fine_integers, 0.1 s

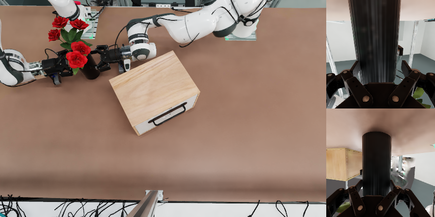R 322 -410 143, -30 95 -5, -95 -30 0, 89. L 319 -357 138, 19 -98 -2, 98 19 1, 89. Camera 894 47 1022, -33 -1 -94, -1 100 -1
32180,-40990,14279,-14697,10802,14016,8860,31882,-35734,13820,10850,12979,-10483,8860

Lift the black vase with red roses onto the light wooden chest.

33171,-39767,14615,-14166,10563,14154,8860,32514,-36863,13996,10618,12984,-10505,8816
